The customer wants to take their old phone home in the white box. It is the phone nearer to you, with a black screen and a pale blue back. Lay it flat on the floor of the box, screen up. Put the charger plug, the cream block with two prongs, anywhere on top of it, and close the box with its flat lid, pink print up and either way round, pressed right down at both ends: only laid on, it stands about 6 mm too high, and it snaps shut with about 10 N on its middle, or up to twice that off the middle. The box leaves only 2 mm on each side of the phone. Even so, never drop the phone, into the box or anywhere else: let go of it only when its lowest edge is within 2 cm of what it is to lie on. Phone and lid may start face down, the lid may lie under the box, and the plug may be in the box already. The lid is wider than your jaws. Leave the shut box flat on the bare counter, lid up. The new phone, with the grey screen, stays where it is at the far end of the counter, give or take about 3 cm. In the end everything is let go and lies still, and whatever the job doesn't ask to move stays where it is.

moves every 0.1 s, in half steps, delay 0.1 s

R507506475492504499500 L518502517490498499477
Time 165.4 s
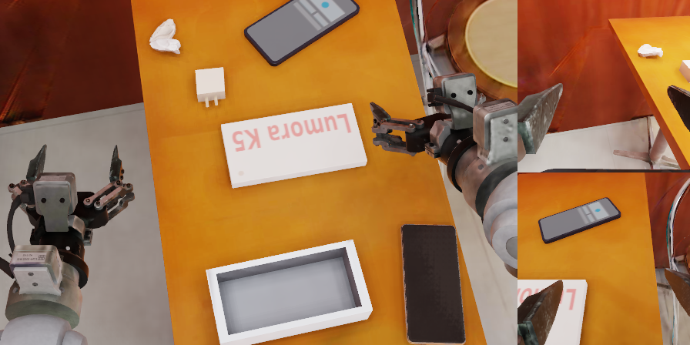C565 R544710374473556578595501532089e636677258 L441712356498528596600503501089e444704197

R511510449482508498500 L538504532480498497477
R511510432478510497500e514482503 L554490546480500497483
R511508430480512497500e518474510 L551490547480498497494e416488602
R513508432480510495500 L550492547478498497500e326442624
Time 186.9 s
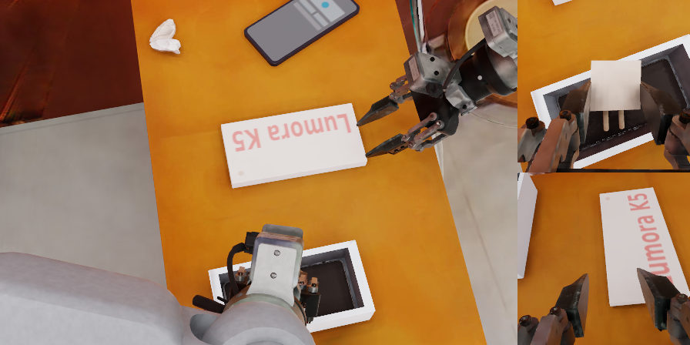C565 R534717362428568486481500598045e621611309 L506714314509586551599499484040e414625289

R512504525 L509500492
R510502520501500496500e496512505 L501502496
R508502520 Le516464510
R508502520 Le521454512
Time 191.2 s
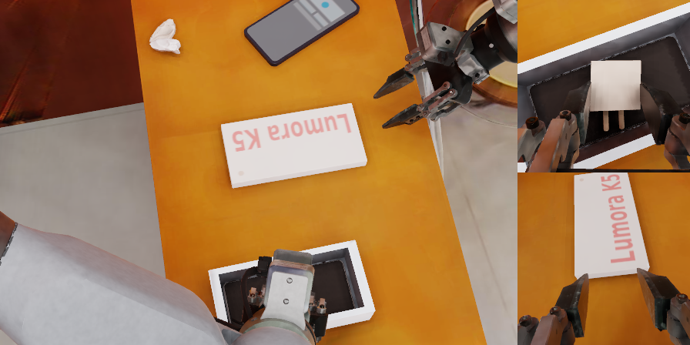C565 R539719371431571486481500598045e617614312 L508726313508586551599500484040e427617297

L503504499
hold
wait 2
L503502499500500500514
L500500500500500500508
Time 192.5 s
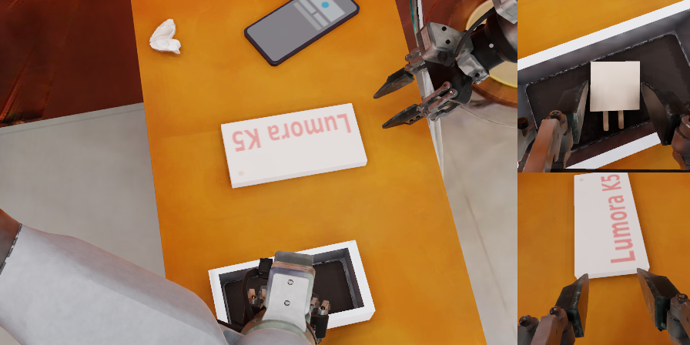C565 R539719371431571486481500598045e617614312 L508727312508586551599500484047e427617297

L501442503501504498500
L503446503501510498500
L495464513499522497500
L490478524497532497500
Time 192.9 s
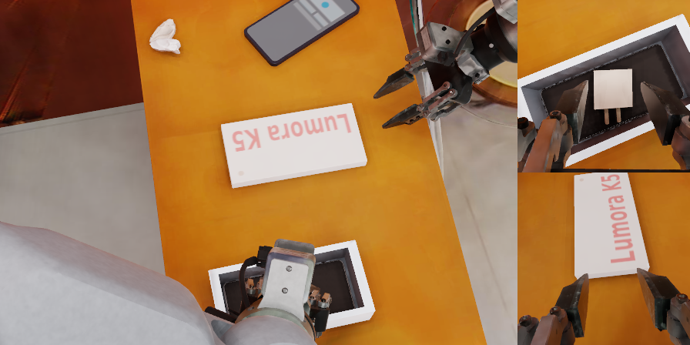C565 R539719371431571486481500598045e617614312 L509717313512586549597499477047e422610294

L467492546498532499500
L461498563501530498500e425482434
L467500548500514500500e453498458
L469502542501516498500
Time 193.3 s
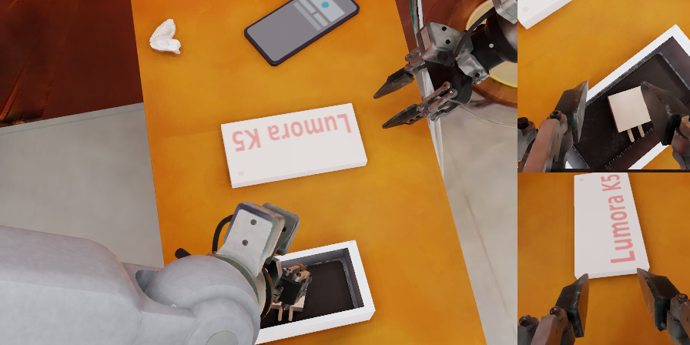C565 R539719371431571486481500598045e617614312 L503716322524587544590497456047e408604282

L476502547501532496500
L454506565501530498500
L457504563501532496500
L456504565504532495500e474502470
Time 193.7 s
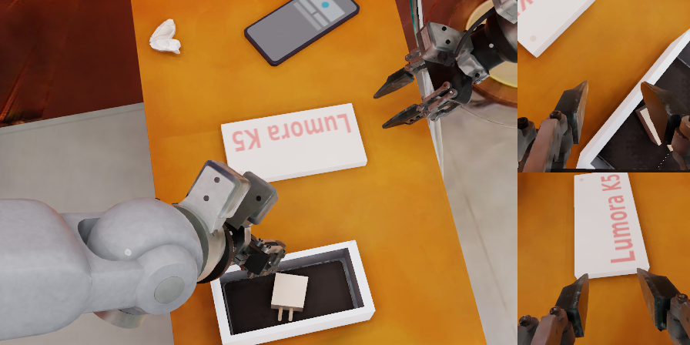C565 R539719371431571486481500598045e617614312 L500717330539585535574494433047e402603275

L454506567506530496500
L456508565506530494500
L457508563506532494500
L454508565506530494500
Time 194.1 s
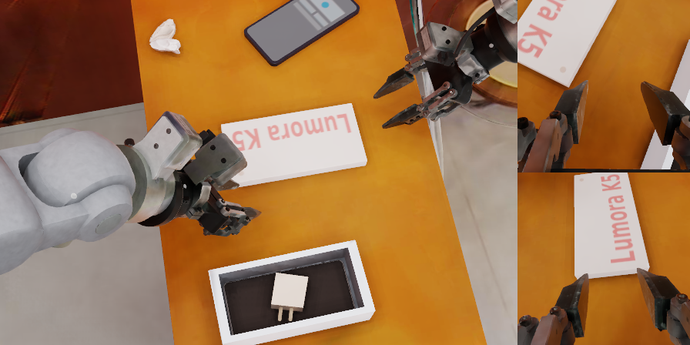C565 R539719371431571486481500598045e617614312 L494717340550582528556494417047e399603272

L459508564507530492500
L473506541506516496500
L472508537505512498500e501522509
L481504531504520493500e504526512
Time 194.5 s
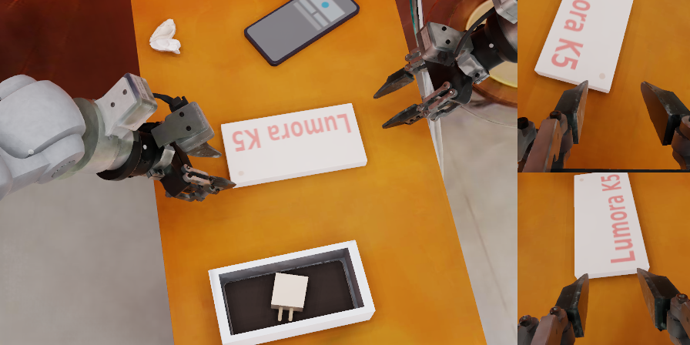C565 R539719371431571486481500598045e617614312 L488718350559578520537496407047e401606275

L477504541506516494500
L483502530505510498500
L488502521503508497500
L491500520503510497500
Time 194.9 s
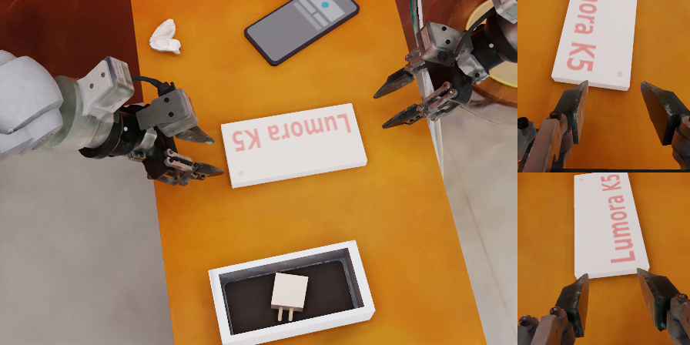C565 R539719371431571486481500598045e617614312 L485719355564575517529497404047e402609277

L489502520503508497500
L492500518503506497500
L490502516503506497500
L493500514503508497500
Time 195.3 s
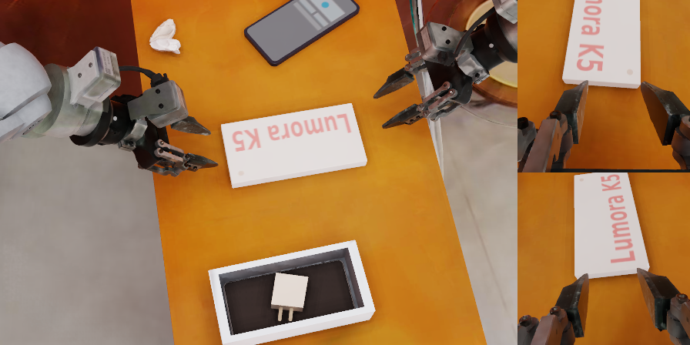C565 R539719371431571486481500598045e617614312 L483719358567573515522499403047e403612279

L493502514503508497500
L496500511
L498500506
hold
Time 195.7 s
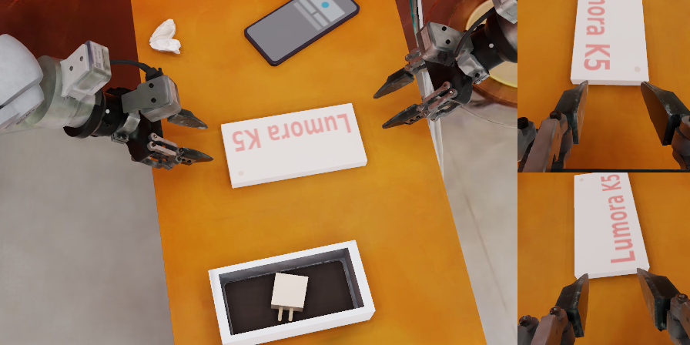C565 R539719371431571486481500598045e617614312 L482719360568572513519500402047e404614280

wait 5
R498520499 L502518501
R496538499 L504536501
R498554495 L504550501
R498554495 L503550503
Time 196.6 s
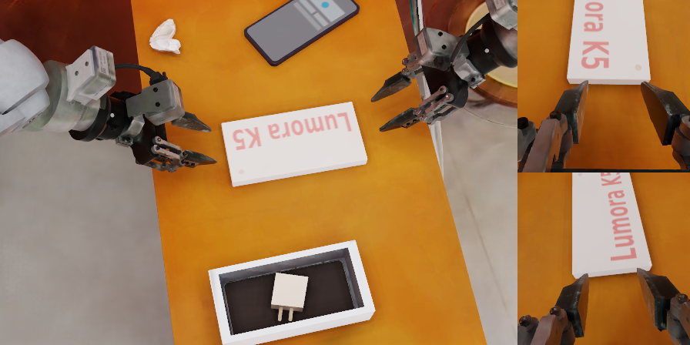C565 R538724372431571487481500598045e615617313 L483724361569572513518500402047e405616282

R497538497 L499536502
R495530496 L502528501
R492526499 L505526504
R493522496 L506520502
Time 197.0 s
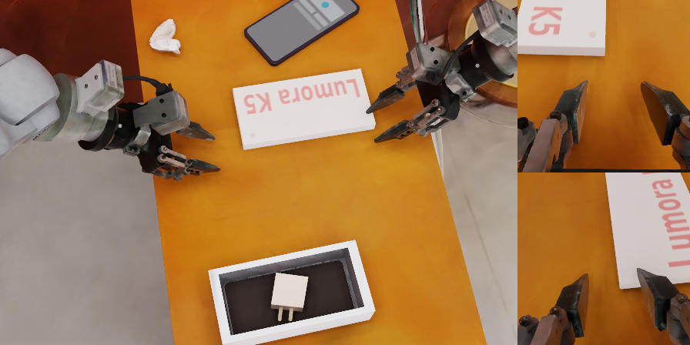C565 R537730372431571487481500598045e613620314 L484730361568572513519500402047e407620284

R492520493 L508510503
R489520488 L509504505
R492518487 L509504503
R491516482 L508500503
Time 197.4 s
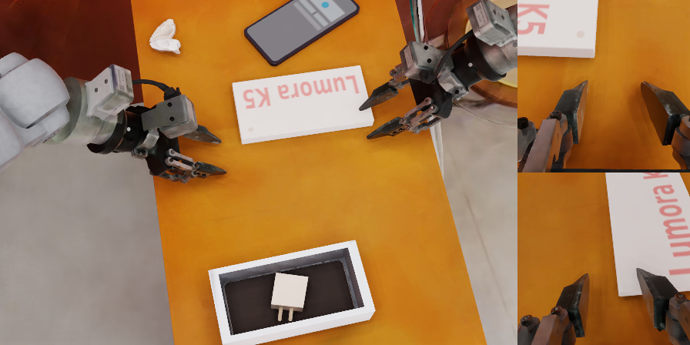C565 R535730373430571488482498598044e612621315 L486732361568572513518500402047e409622285

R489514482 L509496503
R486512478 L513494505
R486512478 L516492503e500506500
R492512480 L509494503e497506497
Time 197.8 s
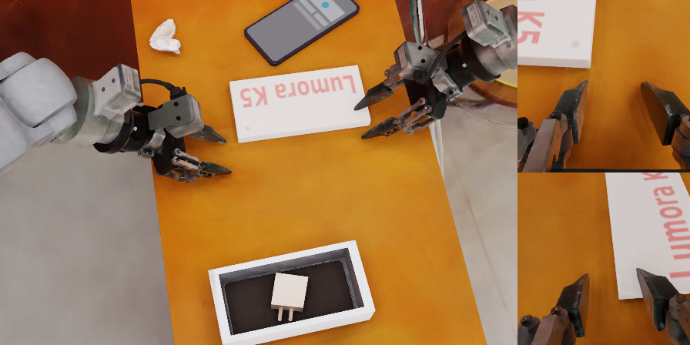C565 R533730373430571489482498598044e612621315 L488732362568572513518500402047e409622286

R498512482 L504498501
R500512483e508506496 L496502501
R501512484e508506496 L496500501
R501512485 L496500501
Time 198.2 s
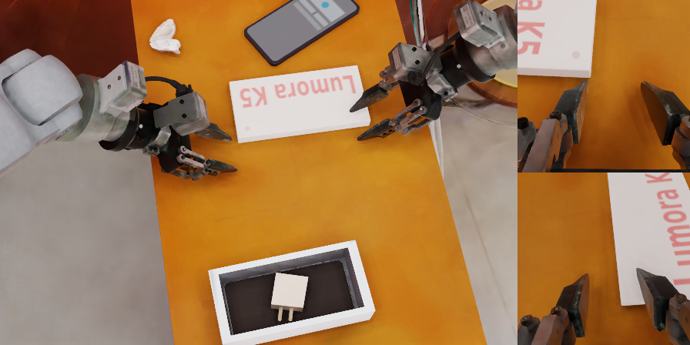C565 R531730372430571488481499598044e612621315 L489731362568572513518500402047e409622286

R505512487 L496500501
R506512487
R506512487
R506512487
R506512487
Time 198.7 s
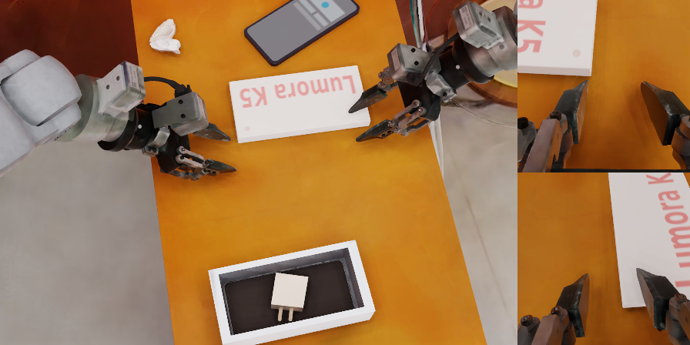C565 R531730372430571488481499598044e612621315 L489731362568572513519500402047e409622286

R506512487
R508488490 L489484507
R508462494 L481470512499502502500
R521472526501502498500 L481476538500504500500
R529490552503504499500 L486490552
R531508551503506499500 L491502552502502501500
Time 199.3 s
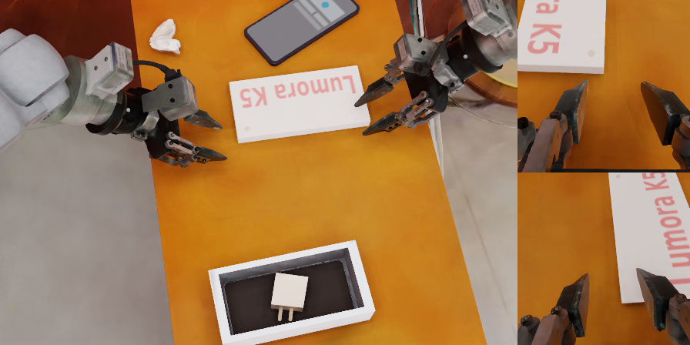C565 R535725375431572487482500598044e612620315 L486727367568572511516500401047e411622287

R522510539 L491504539
R514508522 L495500528
R510506520 L497502520
R511506518499502502500 L500502519
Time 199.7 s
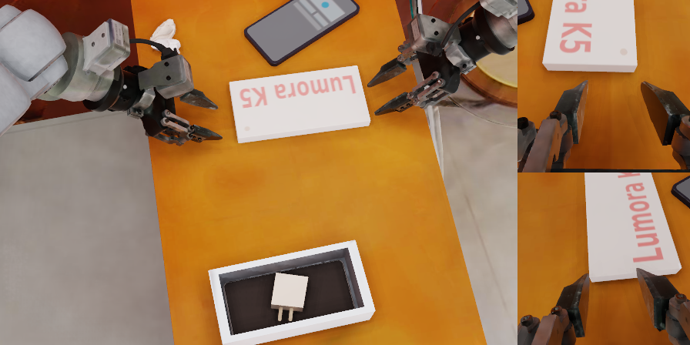C565 R538726381431572489484500599044e610623316 L484728373568572511516500401047e415625290

R511508518 L500500517500502500500
R511508512 L499500515
R507506511 L499500515e509520505
R506506513 L500502513501502498500e509520505
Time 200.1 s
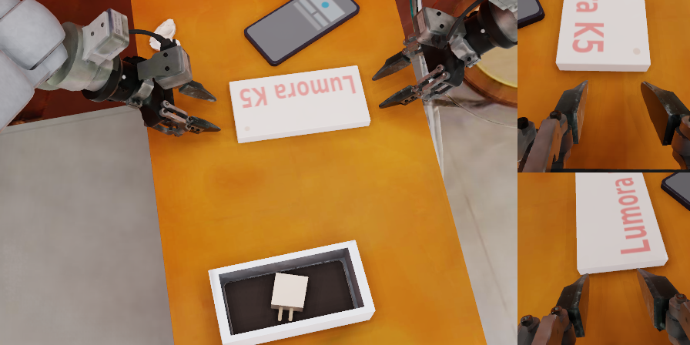C565 R540727384431571490485500599044e608625317 L483728376568573511515501401047e417626292

R508506513500502500500 L502500513
R507506511 L500502513
R505504504 L502500507
hold
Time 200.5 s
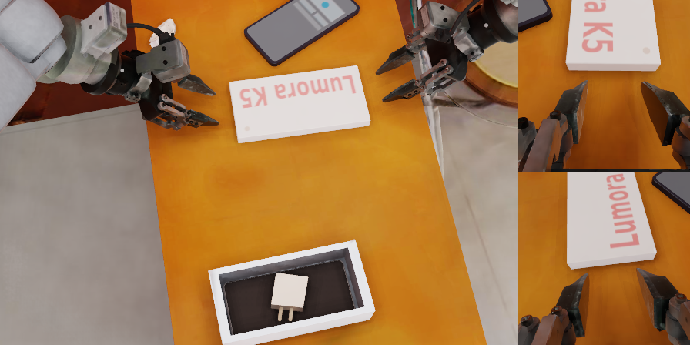C565 R541728387431571490486499599044e606627318 L483728378568572511515501401047e419629292

L504500499
L505500498
L505500498
L504500499
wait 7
R494514500 L508514501
R487526500 L515524501
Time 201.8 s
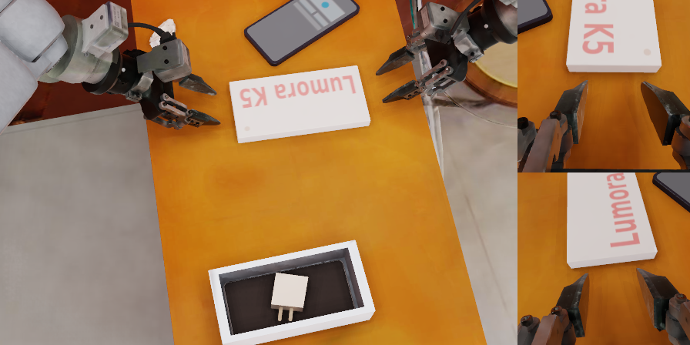C565 R541728387430571490486499599044e606628318 L484728378569572510514501401047e419629293

R485528499499498497500 L517524500
R484516499 L514514503
R481508500 L513506505
R485504499 L513504505
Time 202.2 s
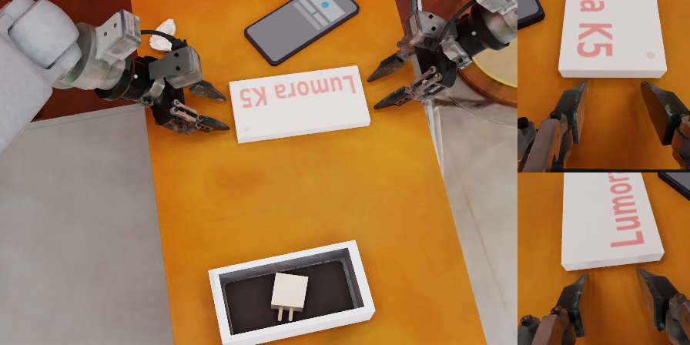C565 R538732386431572490485500599044e603630319 L487732379569572510514501401047e422632294

R486502497 L514500503
R486498497 L511498504
R484496497 L514494503
R482492498 L516492503
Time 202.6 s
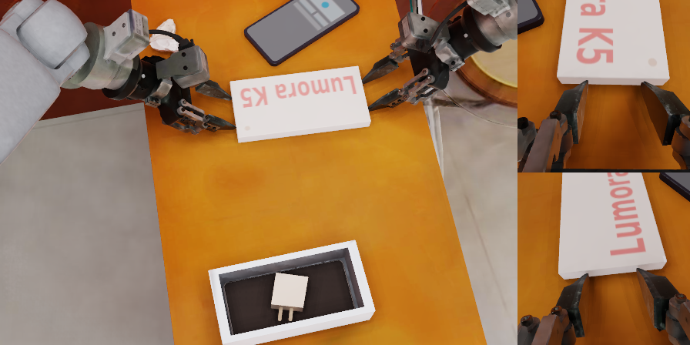C565 R537733386431572490485500599044e603630319 L489732379568572510515500401047e422632294

R484492497 L516492501
R486492497 L516494501
R486492497 L518492502
R486492497 L516492501
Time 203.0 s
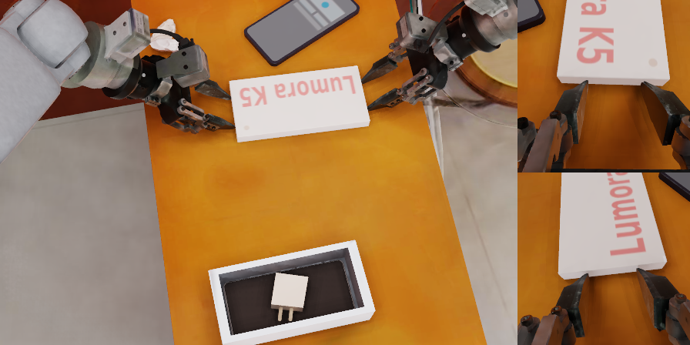C565 R536733386432573490486500599044e603629319 L488732379568573510515500401047e422632294

R486492497 L516492501e498506499
R486492497 L516492501
R486492497 L518492502
R484492497 L516492501
R484492497 L516492501
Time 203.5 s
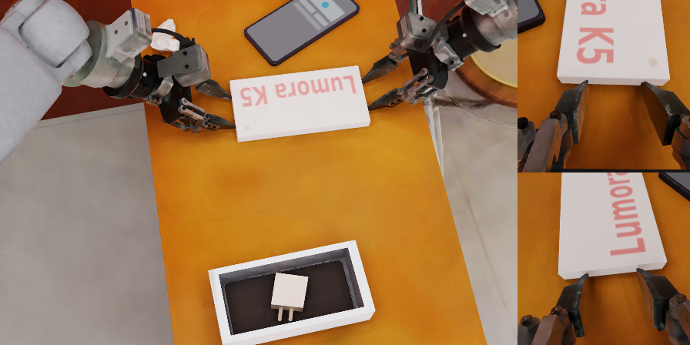C565 R537733386432573490486500599044e604628319 L489732379567573510515500401047e421631294

R484492497 L517492500
R482472496 L519474500
R479452495 L523454501
R477426488 L522426493
R479412476 L522410480
R478422454501496504500 L523422459
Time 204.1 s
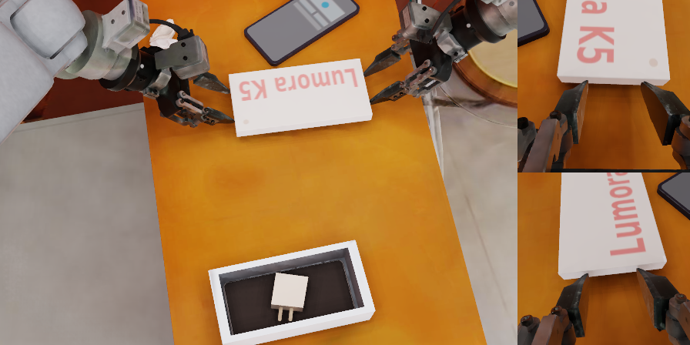C565 R536725384433573490486501599044e607623318 L488725378567574510516500401047e418627292

R478440440501496504500 L524440443501502496500
R477458437501496504500 L523458440e450478460
R477466433501496504500e549476468 L522468436e451488458
R477472426e550482464 L524472430500500494500
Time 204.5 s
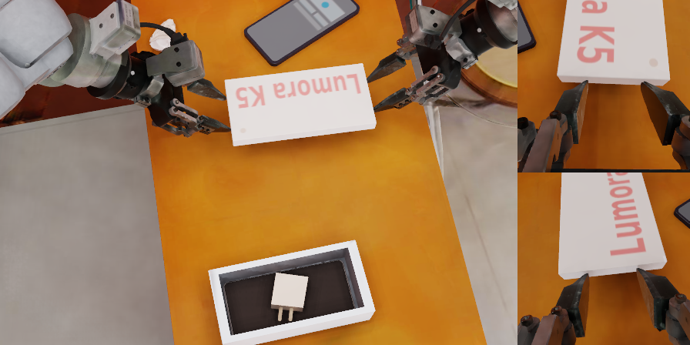C565 R536716374433573491486500599044e618613311 L488715367567574511516500401047e407618284

R475472432500496506500 L521476433
R473474431500494506500 L521478433
R475480424499494504500 L521482427
R476482428499496504500 L522484431
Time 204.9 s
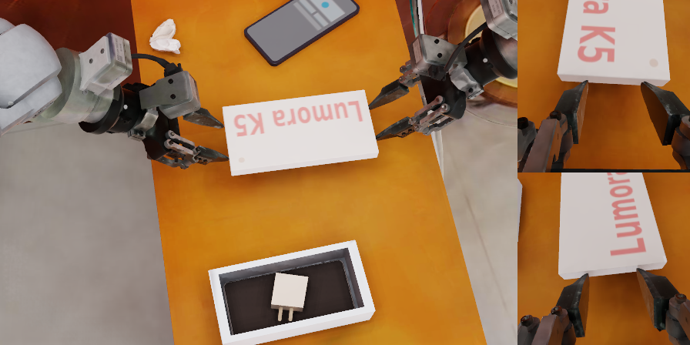C565 R535714363432573490485500599044e626610305 L487714356567574512518500402047e400616276

R476482428501496504500 L522486431
R475484424501496504500 L519486426503502497500e463506449
R474484428498494506500e532506469 L520488431e466510450
R477486426499494504500e533510467 L524486430500502494500
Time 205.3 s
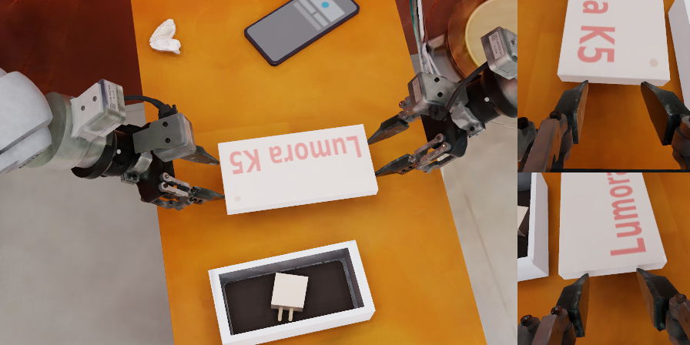C565 R534714349433573489484500599044e633609298 L486714341566574512518500402047e392616265

R475488424501496504500 L521488427
R475488426500496506500 L520490431
R477486426500494506500 L520490431
R476488422500494506500 L519492426501502496500
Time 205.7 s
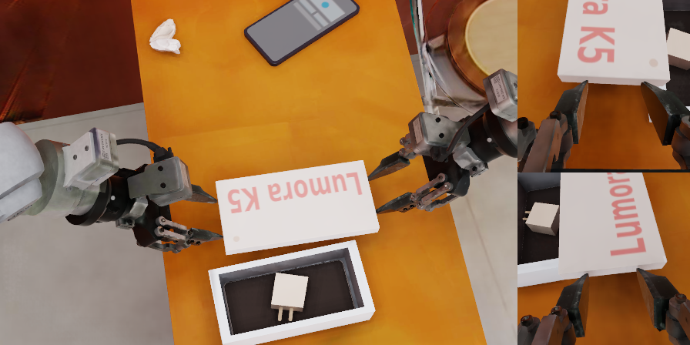C565 R534715336433573489484500599044e639611292 L486714328567573513519500402047e387617255

R474488428500494506500 L520492431
R476488435498496506500 L521492439e482514454
R477488443499496504500 L520490448501502496500e485516459
R478488448501494504500 L523490453
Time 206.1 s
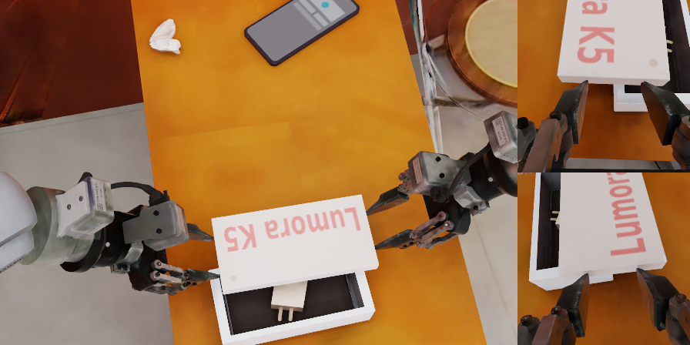C565 R533716327433573488483500599044e642612287 L485716318566574513520500402047e383618247

R479488457500494506500e512512483 L522488461
R479486463500496506500e511510487 L521488469502502494500
R478488467498496506500 L520492473
R479488469498496506500 L520492477
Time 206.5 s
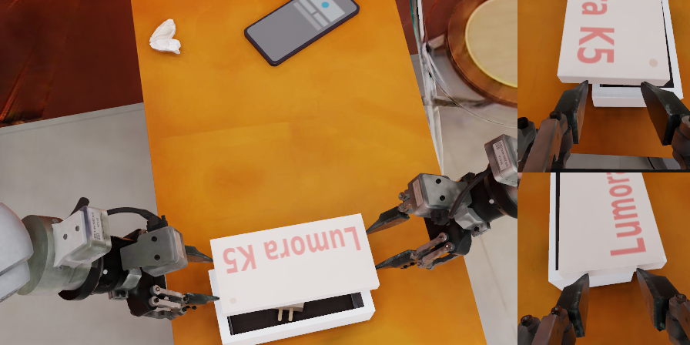C565 R533717321433573488482500598044e645613284 L485716312566574514521500402047e382619242

R478490471500496506500 L520492477
R478490471500496506500 L520492477501500496500
R479490469498494506500 L523492476
R479490469498494506500 L523490476
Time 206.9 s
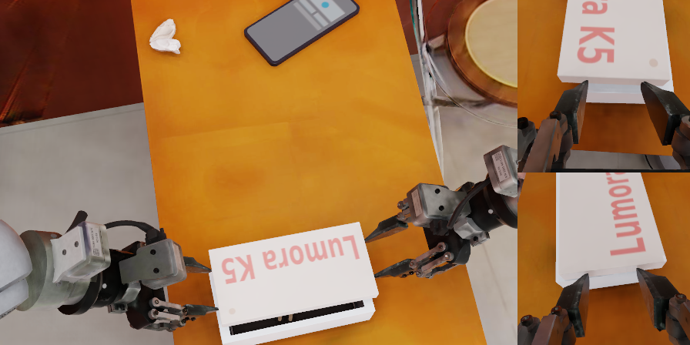C565 R533717319433573488482500598044e645614283 L485717309566574515522500402047e381619239

R480490472498494506500 L521490482502504494500
R479488474498496506500 L521488488502504494500
R480486478498496506500 L520488490
R480486478498496506500 L520488490
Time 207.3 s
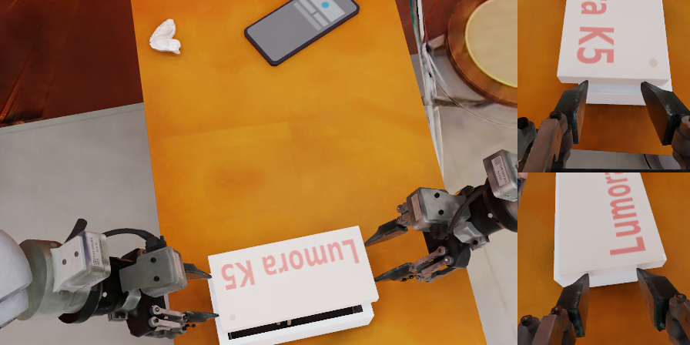C565 R533718318433573488481500598044e645614283 L485717308566574515522500402047e381620238

R480486478498496506500 L522488493
R479486480498496506500 L522488493
R479486480499496504500 L522488493
R479486480499496504500 L522486493
R479486480498494506500 L522486493
R479484480498494506500 L522486493
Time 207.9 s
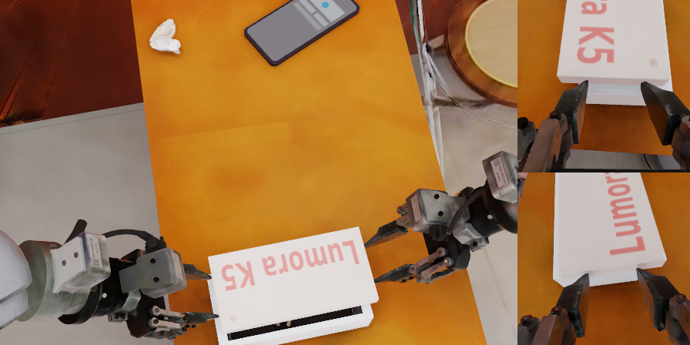C565 R533718318434574487481500598044e645614283 L485718308566574515522500403047e381620238

R479484482500496506500 L522486493
R479484482500496506500 L522486493
R479484482498496506500 L522486493
R479484482498496506500 L522486493
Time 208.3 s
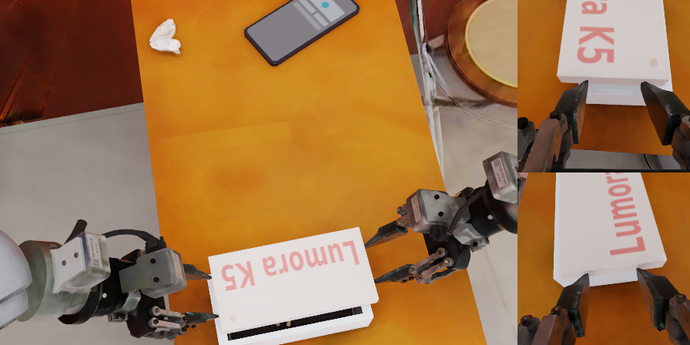C565 R533718318433574487481500598044e645614283 L485718308566574515522500403047e381620238

R479484482498496506500 L522486493
R481480483498496506500 L520480492
R482474483498496506500 L518476491
R482474479500496506500 L517478489
R481478476500498506500 L513482486
R479482474 L510484482
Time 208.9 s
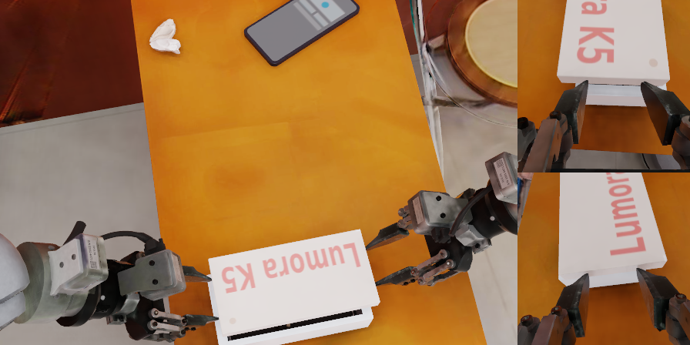C565 R533717316433573487481500598044e646614282 L485716306566573515522500402047e380620236

R480484478 L513486486
R483488481 L513490487
R484492480 L511494487
R485492482 L513494487
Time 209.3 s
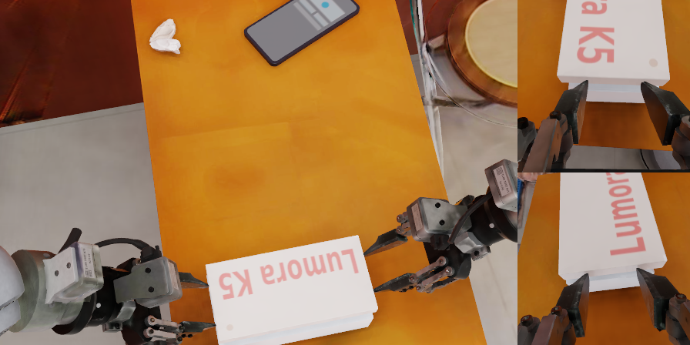C565 R532717314433573487481500598044e646614281 L485716304566573515522500402047e380620234

R486492485 L513492492
R487490487 L515490494
R487490487 L515490494
R487490487 L515490494
R487490489 L515490494
R487490489 L515490494
R487490487 L515490494
R487490489 L515490494
R487496487 L515496494
R487500487 L515500494
R487504487 L515504494
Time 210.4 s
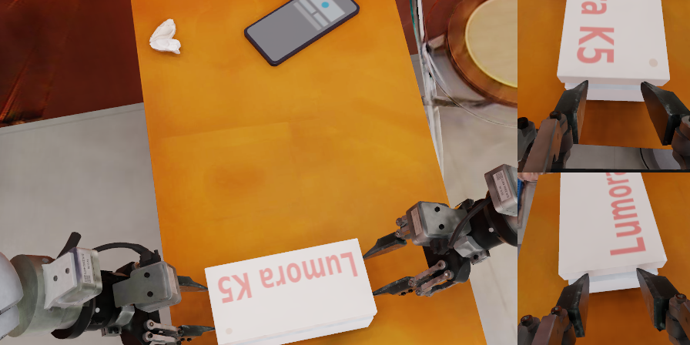C565 R532717314433573487481500598044e647614281 L484717304566573515522500402047e380620233

R487504489 L514504496
R494502494 L505502498
R500500500 L498500499
R509494503 L489494501
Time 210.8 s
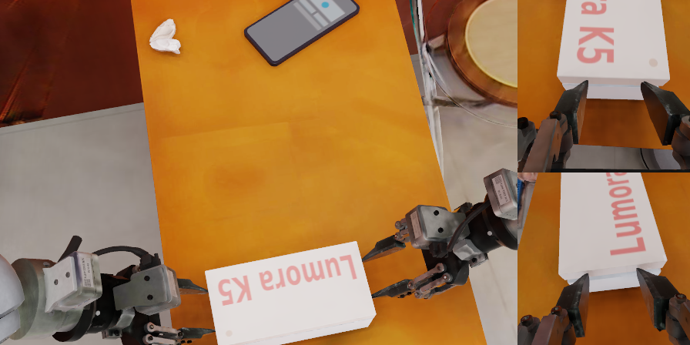C565 R532719313432572486480500598044e646615281 L484719304567573515521500402047e380620234

R519488507 L482488502
R511478510 L487478508
R501470509 L499470508
R482474502 L518474508
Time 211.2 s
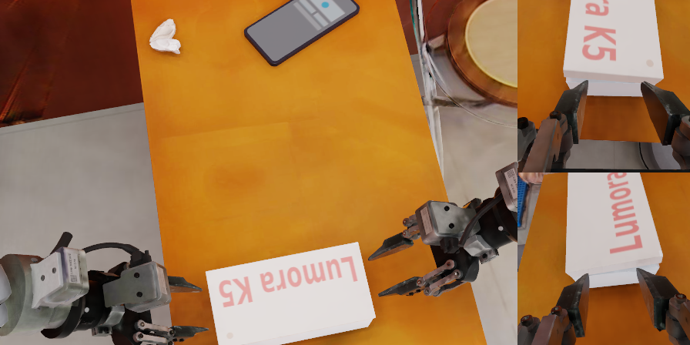C565 R534716313432571485479501598044e647615280 L483716304568572514520500402047e380620232

R471484498 L527484507
R472498497 L528498505
R477506494 L522508503
R489514496 L513514500
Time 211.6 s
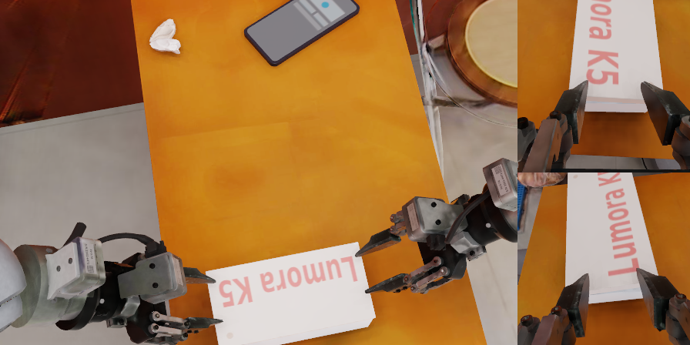C565 R529714313431571486480500598044e646614281 L487713305568572515520501402047e380619235

R495516496 L504516499
R498516499 L500516500
R500516500 L498516499
R503518499e499510502 L498516499
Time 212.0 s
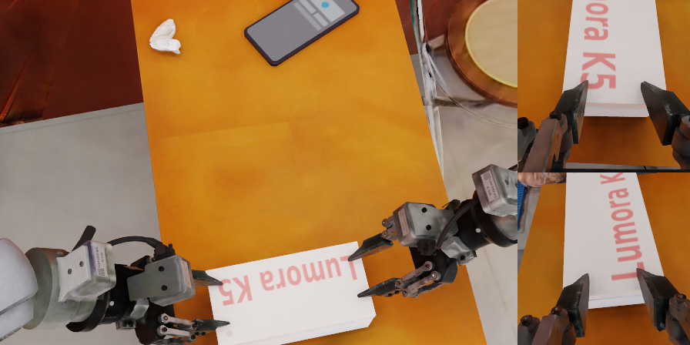C565 R527716313431571486479500598044e645614284 L489716305568572514520500402047e381620238

R503518499e499510502 L498518499
R504514499 L496516499
R504512501 L496512499
R504516501 L496514499
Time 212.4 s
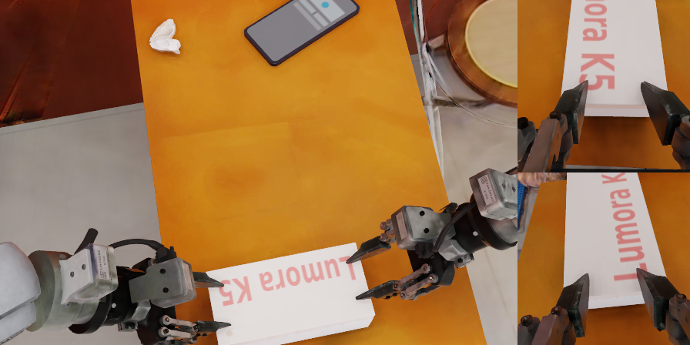C565 R527718313431570486479500598044e645615284 L489718305569571515520501402047e381621238

R506516500 L496514499e499512502
R508514501 L494514498e500512500
R509514499 L492514497
R509514499 L491512497
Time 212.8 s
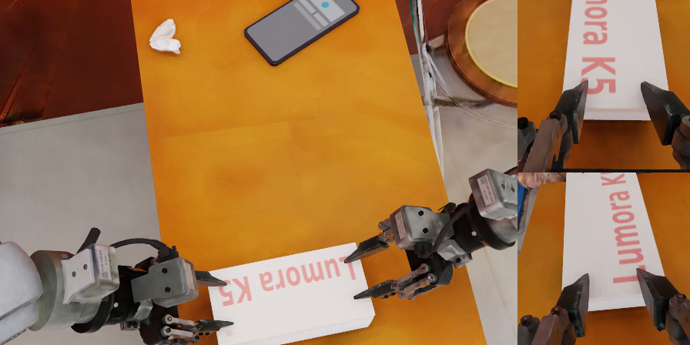C565 R526718313430570486479499598044e645615284 L490718306569571515520501402047e381622238

R509514499 L491512497
R509514499 L491512497
R509514499 L491512497
R509514499 L491514497
R513494500 L489494496
R516474501 L485474495
R533452509 L468450493
R541434516 L456432493
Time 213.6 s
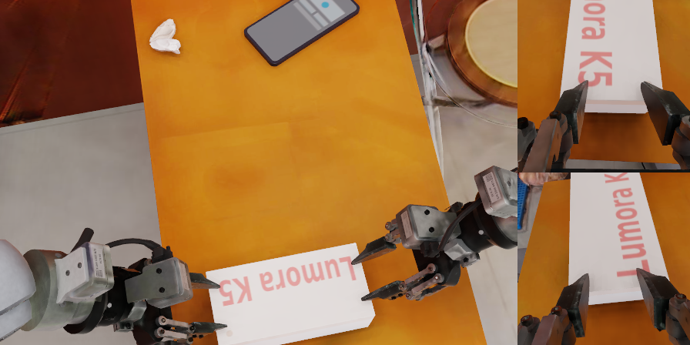C565 R529715312432571484479501598044e646615281 L487715304568572514520500402047e380621235

R542440521 L454440497
R535448521 L462452500
R521472513 L481474500
R507488511 L492490504
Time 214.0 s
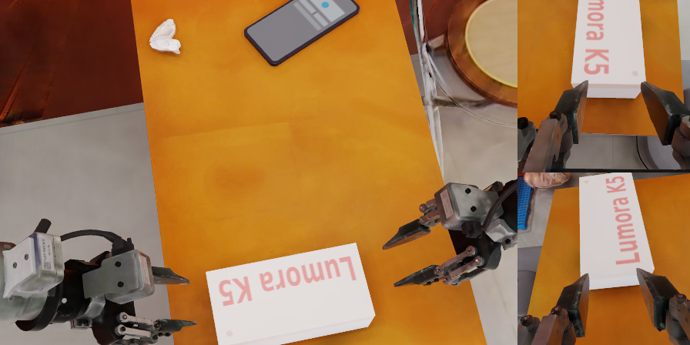C565 R537704314431571485479501598044e651616271 L479704303568572514521500402047e379619224

R502498505
R501498504
R501500504
R501500504
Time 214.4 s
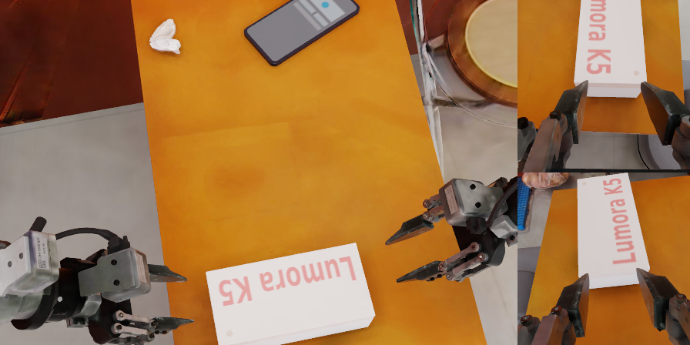C565 R537704314431571485479500598044e652616270 L479704303568572514520500402047e379619223

hold
hold
hold
hold
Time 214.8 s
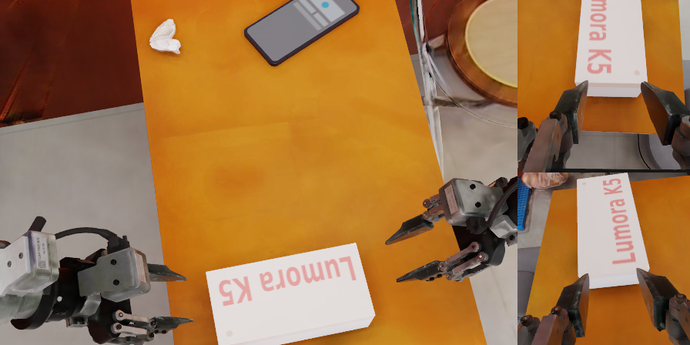C565 R537704315431571485479500598044e652616270 L479704303568572515520500402047e379619223

hold
hold
hold
hold
